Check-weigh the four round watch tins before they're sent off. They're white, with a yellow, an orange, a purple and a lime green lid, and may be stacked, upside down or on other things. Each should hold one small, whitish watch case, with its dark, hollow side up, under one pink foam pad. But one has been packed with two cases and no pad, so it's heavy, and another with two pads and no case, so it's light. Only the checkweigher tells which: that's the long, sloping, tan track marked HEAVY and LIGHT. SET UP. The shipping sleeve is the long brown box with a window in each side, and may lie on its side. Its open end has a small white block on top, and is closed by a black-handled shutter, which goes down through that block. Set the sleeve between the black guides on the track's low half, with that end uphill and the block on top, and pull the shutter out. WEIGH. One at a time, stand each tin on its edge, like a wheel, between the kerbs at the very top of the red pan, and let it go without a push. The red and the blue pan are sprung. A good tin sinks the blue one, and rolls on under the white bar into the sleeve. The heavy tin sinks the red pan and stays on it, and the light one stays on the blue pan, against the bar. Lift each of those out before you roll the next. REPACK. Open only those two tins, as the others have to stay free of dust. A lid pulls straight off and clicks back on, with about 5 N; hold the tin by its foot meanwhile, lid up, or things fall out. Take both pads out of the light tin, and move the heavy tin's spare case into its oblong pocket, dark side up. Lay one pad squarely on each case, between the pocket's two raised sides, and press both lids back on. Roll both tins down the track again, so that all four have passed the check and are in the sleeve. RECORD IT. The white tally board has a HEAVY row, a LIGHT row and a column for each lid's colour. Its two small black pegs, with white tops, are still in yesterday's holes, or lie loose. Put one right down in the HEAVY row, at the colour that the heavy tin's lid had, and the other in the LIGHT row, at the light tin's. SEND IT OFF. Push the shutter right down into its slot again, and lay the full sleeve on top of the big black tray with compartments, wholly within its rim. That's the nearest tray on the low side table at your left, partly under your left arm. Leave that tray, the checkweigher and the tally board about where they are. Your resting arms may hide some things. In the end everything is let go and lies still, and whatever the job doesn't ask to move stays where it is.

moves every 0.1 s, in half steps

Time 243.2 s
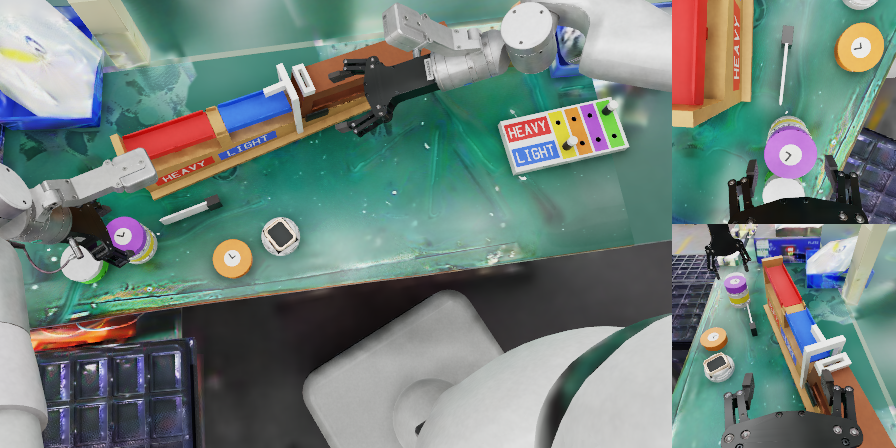C577 R494694336410541488486500599070e625641315 L412715293518598512552501415070e431621219

R508484524500504500500
R507486519e508504495
R506488513
R507494512
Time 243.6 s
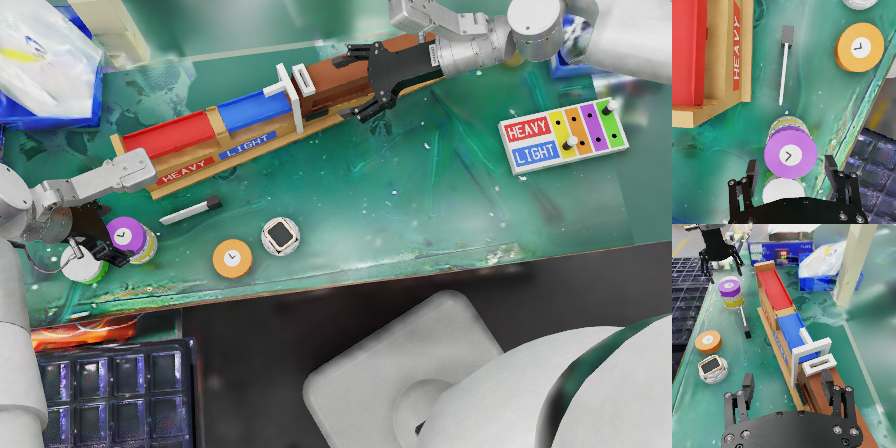C577 R495691340410541489488500599070e626641315 L412715293518598512552501415070e431621219

R507494512
R506492513
R504490512
R502492508
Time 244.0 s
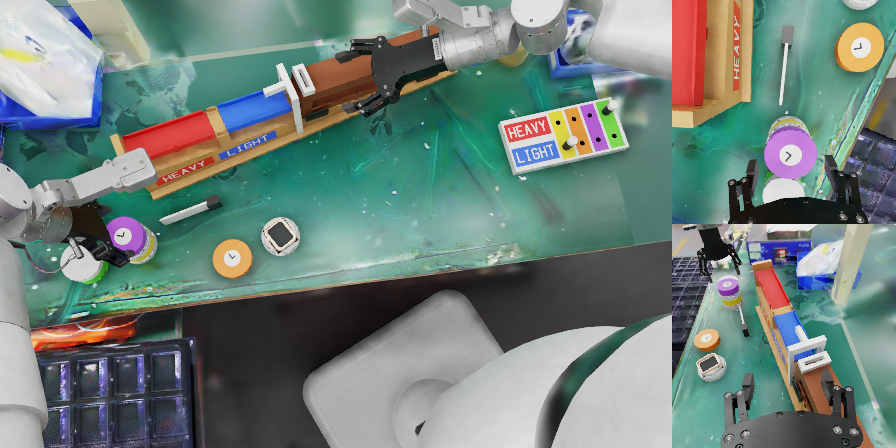C577 R496691342410542489488500599070e626641315 L412715293518598512552501415070e431621219

R501494503
hold
hold
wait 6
L502512501
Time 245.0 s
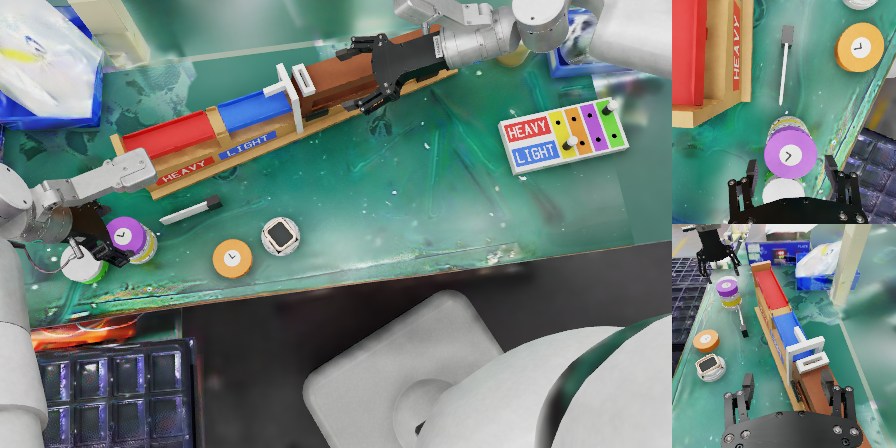C577 R496690342410541489488500599070e626641315 L412716293518598512552501415070e431621219

L504526501
L503532502
L500530500
L500524500
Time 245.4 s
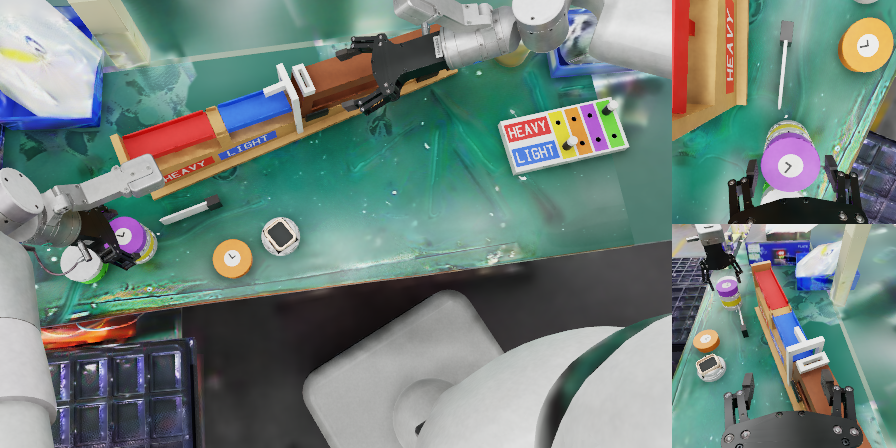C577 R496690342410541489488500599070e626641315 L413721293518598511552500414070e431624220

L500520500
L499516502
L499514502
L501512503
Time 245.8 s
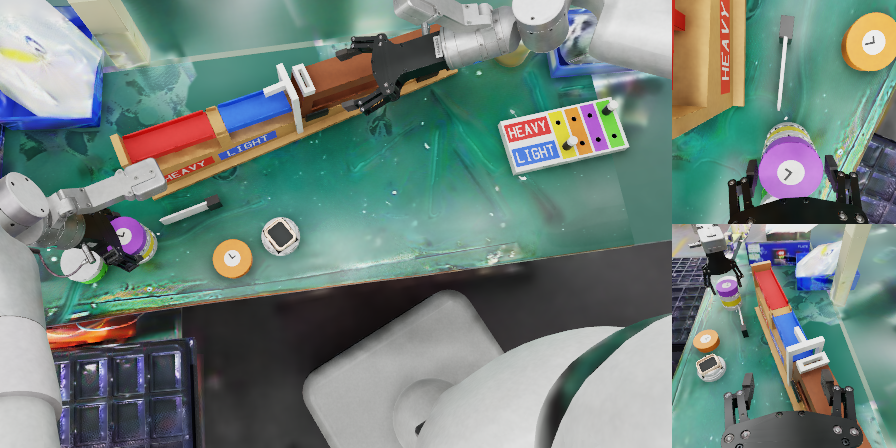C577 R496690342410541489488500599070e626641315 L413724292518598511552500414070e431626221

L501512503e498514496
L501512503e498516496
L500508500500498500481
L498502499500498500481
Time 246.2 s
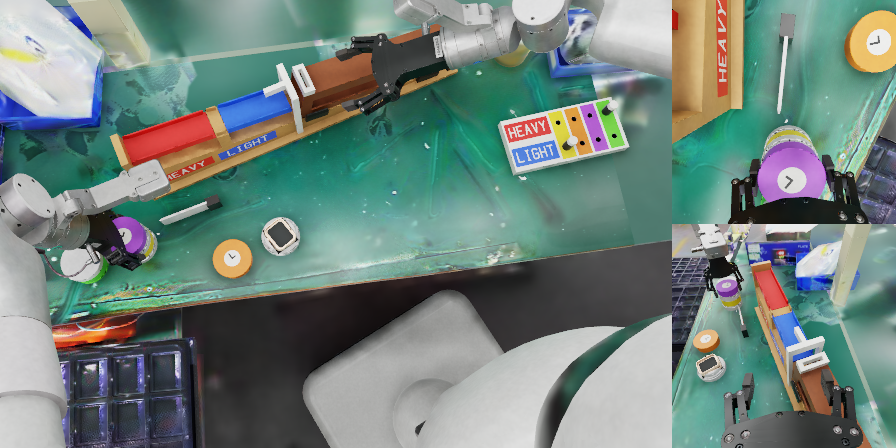C577 R496690342410541489488500599070e626641315 L413726293518598511552500414062e431628221

L497498501502498501487
L497498501502498501490
L497498501500500500490
L497500501500500500490
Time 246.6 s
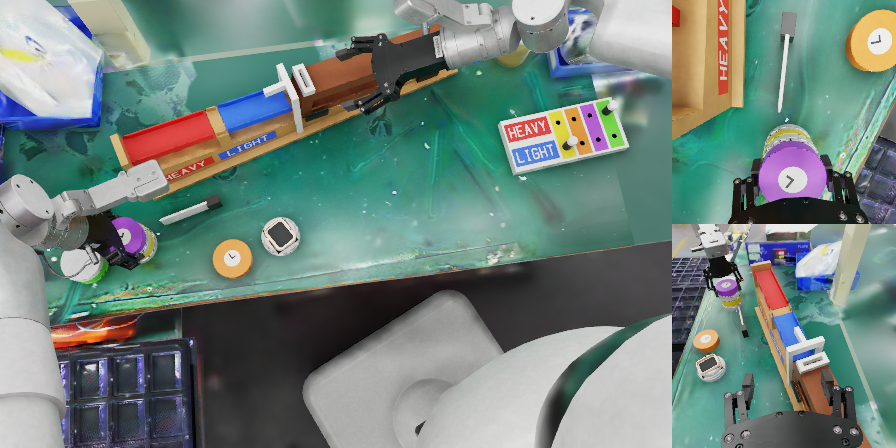C577 R496690342410541489488500599070e626641315 L413726293518598511552500415061e431628221

L500500500
hold
hold
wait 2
L500492500
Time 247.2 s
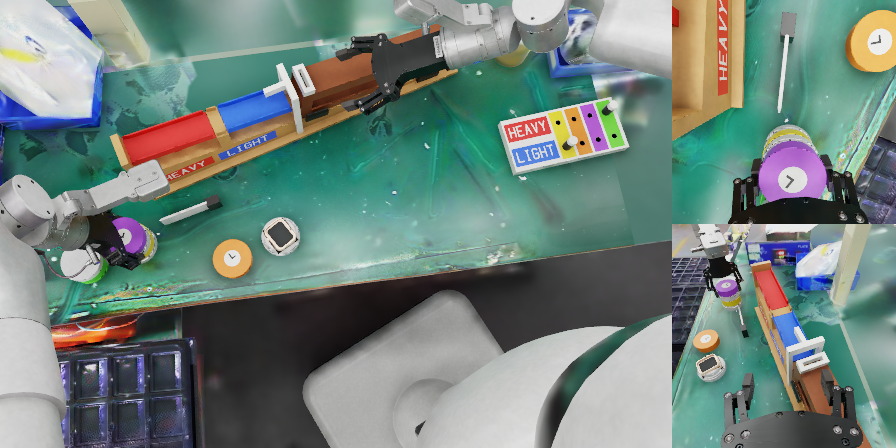C577 R496690342410541489488500599070e626641315 L413726293518598511552501415061e431628221

L500486500
L499474502
L500468500
L499458504514492497490
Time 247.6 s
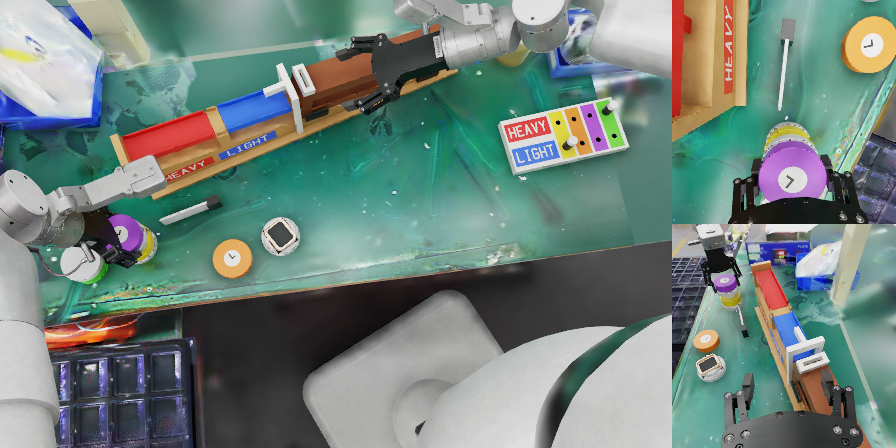C577 R496690342410541489488500599070e626641315 L413721293518598513553502415061e430625218

L501454506529484495490
L498450506536478492490
L505448508534480491490
L505450510533480493490
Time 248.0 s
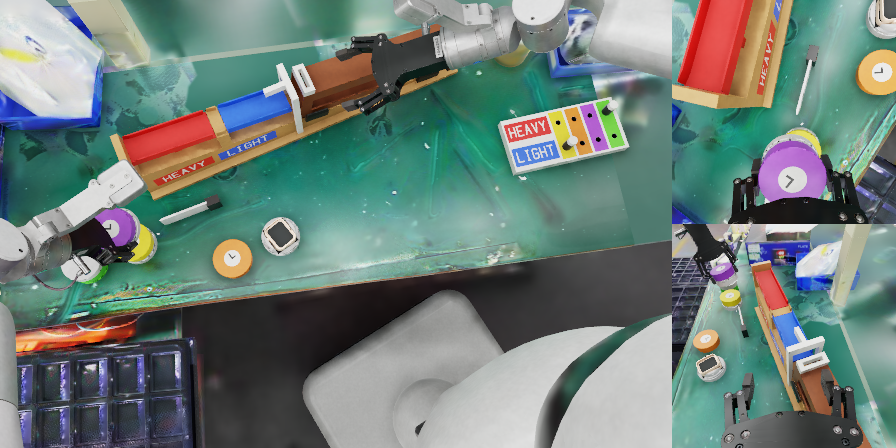C577 R496690342410541489488500599070e626641315 L413712295518591538565518426061e427623201

L506450513536480492490
L506450513536480492490
L507452512534480491490
L507452514533480493490
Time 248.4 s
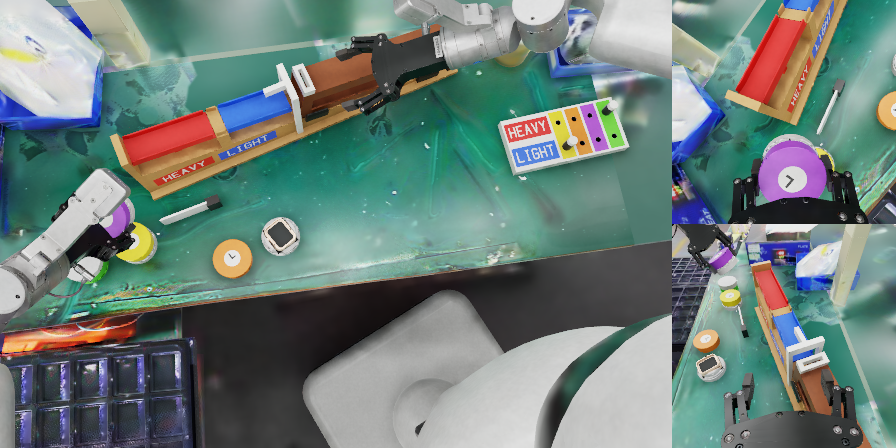C577 R496690342410541489488500599070e626641315 L414702298514577562576532443061e426625186

L507454514533480493490
L509456515534482491490e509524446
L511460517534482491490e509524453
L512464522534480491490
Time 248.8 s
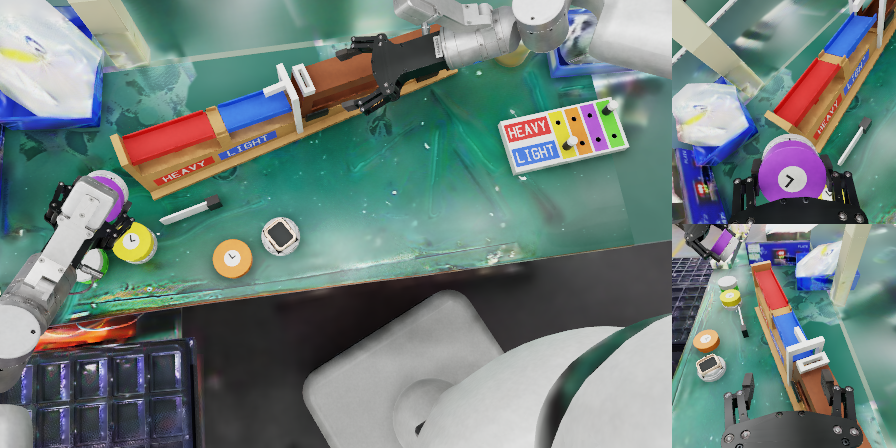C577 R496690342410541489488500599070e626641315 L415693302507558581584540464061e428628176

L514468526532480492490
L516476530532482492490
L519482534533482493490
L521494538532482492490
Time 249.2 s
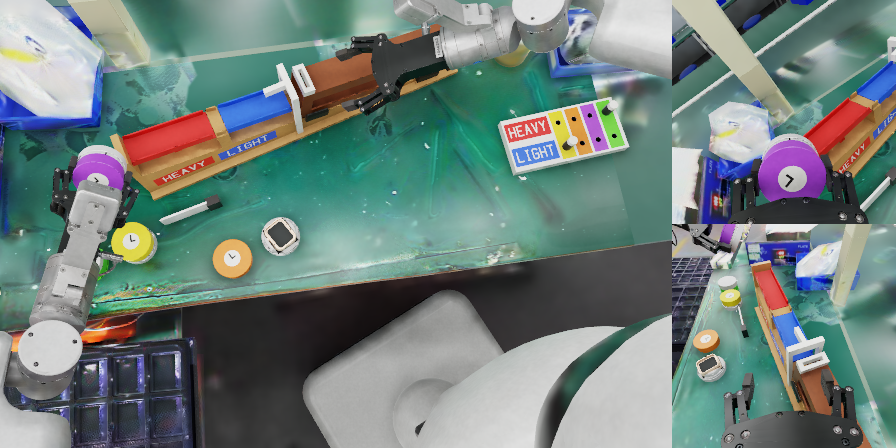C577 R496690342410541489488500599070e626641315 L416686309496535594590542488061e428631176

L526502541533482490490
L529510540533482490490
L530518539530482491490
L533526534530482491490
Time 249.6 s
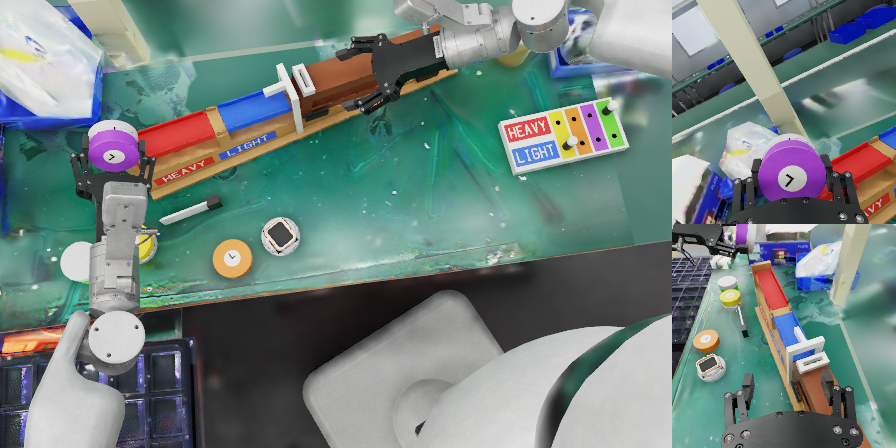C577 R496690342410541489488500599070e626641315 L421686318483511598592537512061e427637186

L534530529532484492490e503564562
L529538526529486493490e509570559
L515538522523486494490
L511532517518488495490
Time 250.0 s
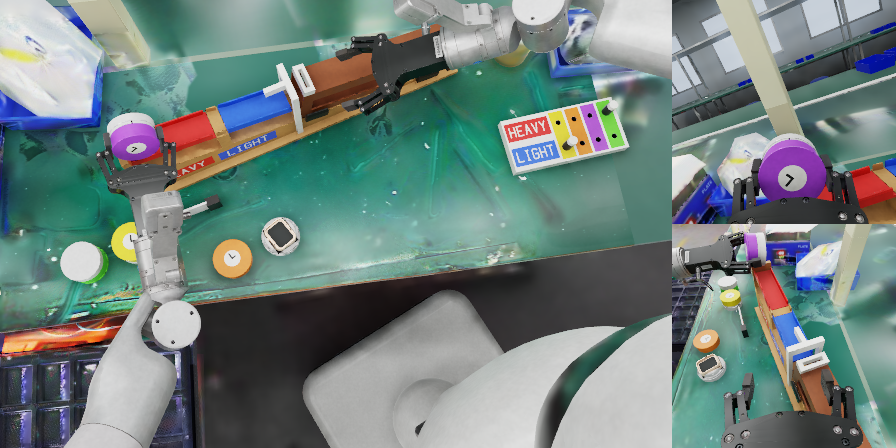C577 R496690342410541489488500599070e626641315 L424691322473492596591530528061e428649197

L506518509509494497490
L502514508508496495490
L496510509511494498490
L501514513511494498490
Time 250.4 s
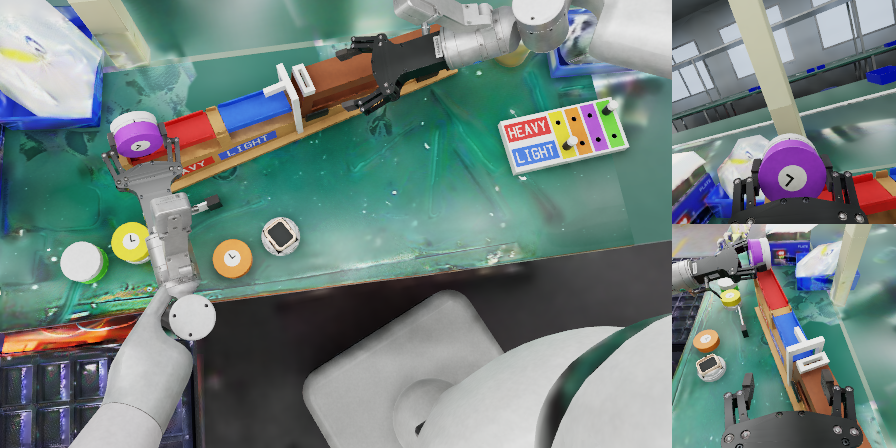C577 R496690342410541489488500599070e626641315 L424693324468486594590525534061e430654202

L501514510509494497490
L499512509508494498490
L499512509508494498490
L500510507508496498490
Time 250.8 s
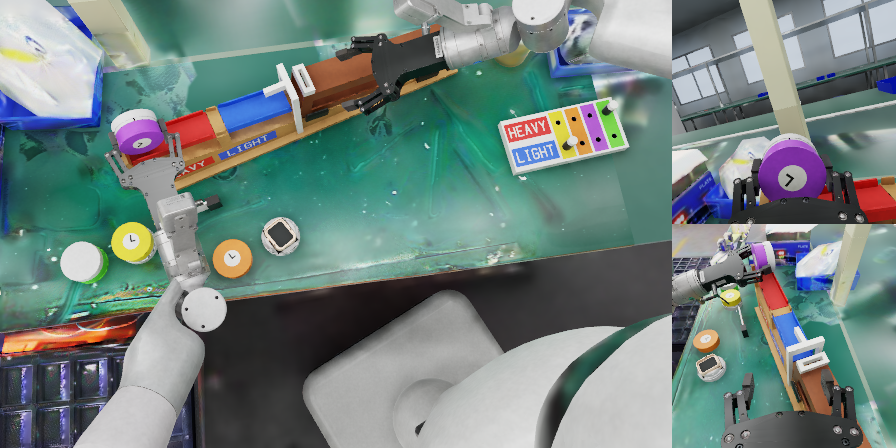C577 R496690342410541489488500599070e626641315 L424695326464480591589522540061e432658206

L502506504
L499504502
hold
hold
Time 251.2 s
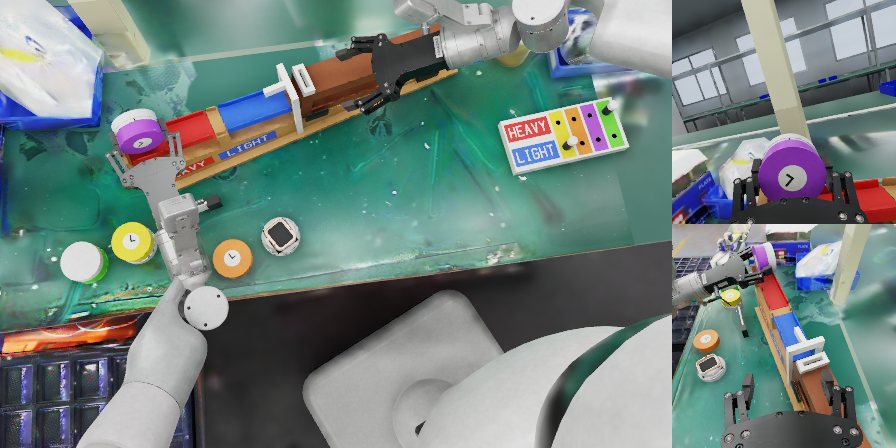C577 R496690342410541489488500599070e626641315 L424696326464479591589521540061e433660207

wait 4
L503506499
L507512497
L506514499
L503514499
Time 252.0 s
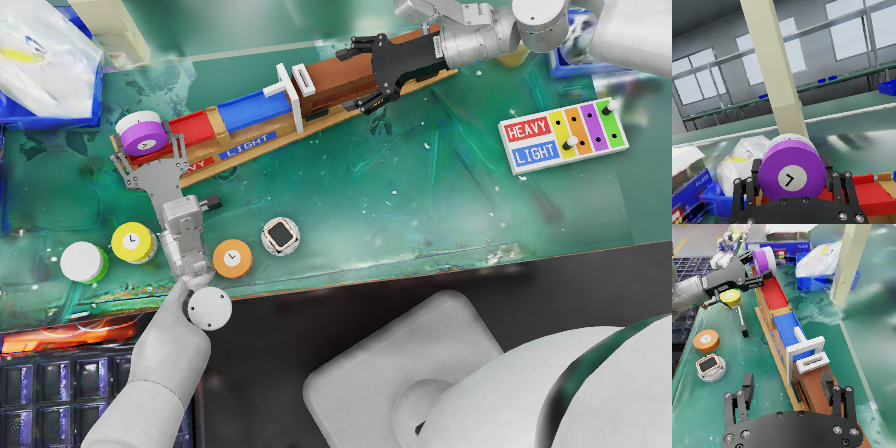C577 R496690342410541489488500599070e626641315 L424698326464479591589521540061e434661208

L500512500
L501514498
L501514498
L503510499
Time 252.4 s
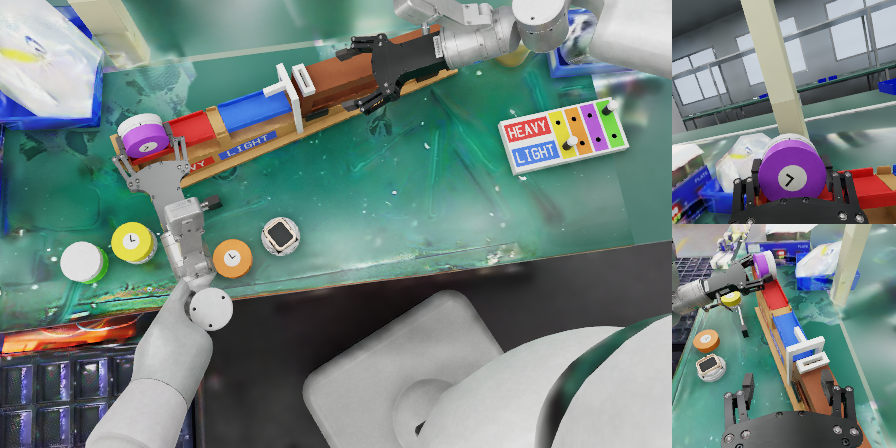C577 R496690342410541489488500599070e626641315 L424700326464479591589521541061e435662209

L502504501
hold
hold
hold
L501502498500500500514
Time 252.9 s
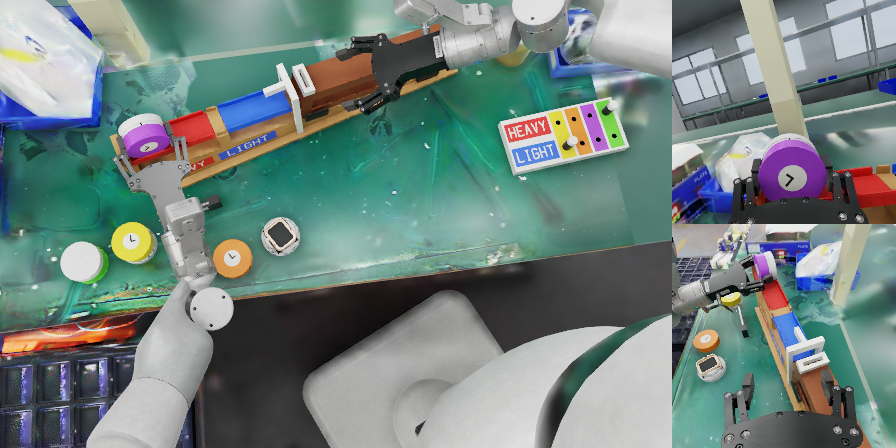C577 R496690342410541489488500599070e626641315 L424700326464479591589521541061e435662209

L501500498500500500510
L500500500500500500508
hold
hold
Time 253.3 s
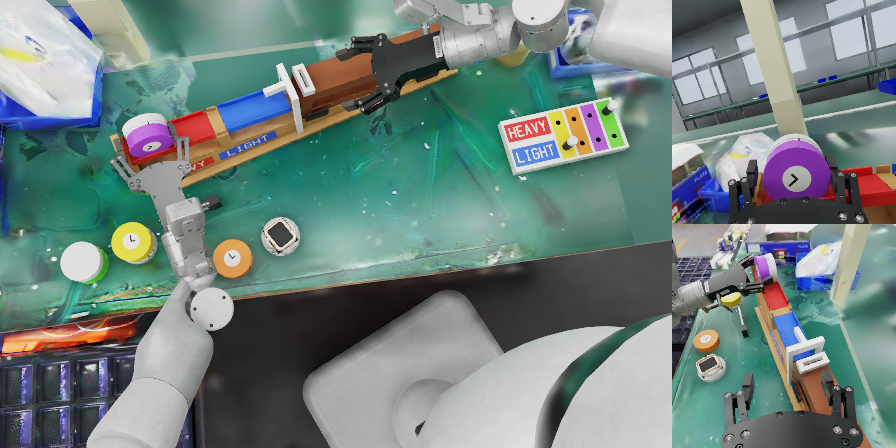C577 R496690342410541489488500599070e626641315 L424700326464479591589521541070e435662209

hold
hold
L503496492
L507494486
L509488475
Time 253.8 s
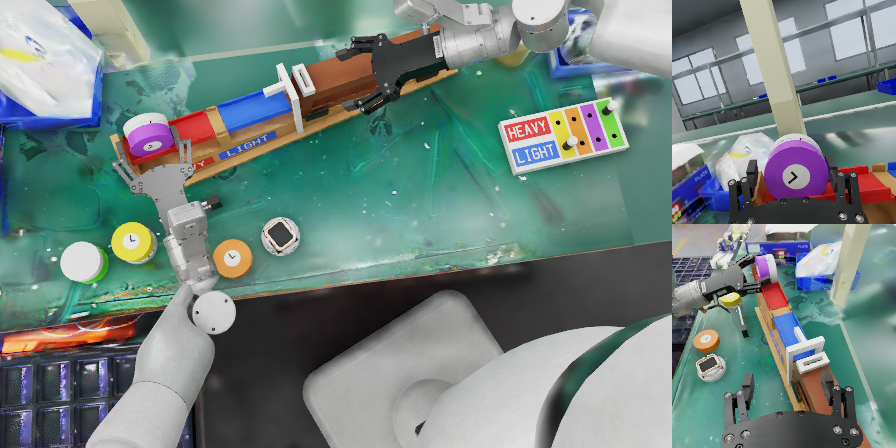C577 R496690342410541489488500599070e626641315 L426699324464479591589521540070e434661207

L512484467
L516480458
L517476452
L513482465486508496500
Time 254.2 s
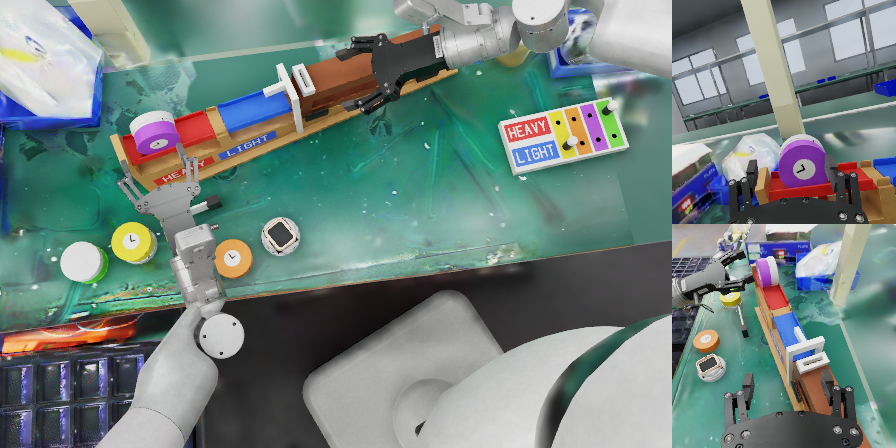C577 R496690342410541489488500599070e626641315 L430696316465481592590521539070e431658200

L506490480475516491500
L501484484473518490500e481446430
L504484483473518490500e488450430
L501482484473518490500
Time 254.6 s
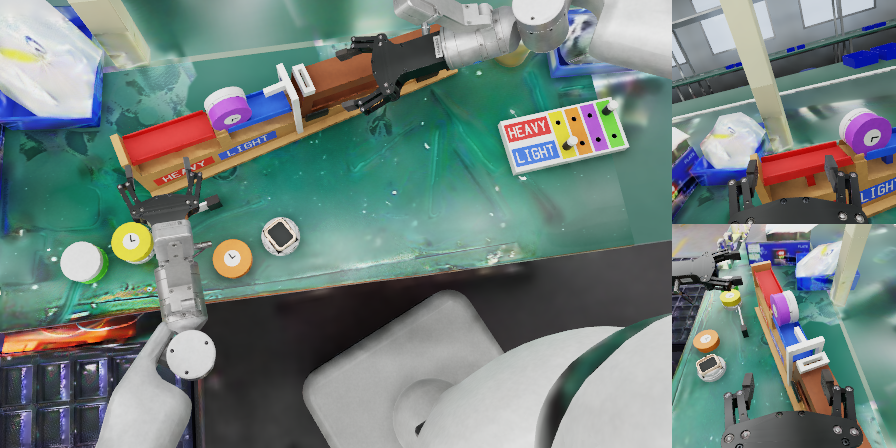C577 R496690342410541489488500599070e626641315 L432696313477504597596520521070e428647187

L500480486473518490500
L500478486473518490500
L502478487475518491500
L500478488475518491500
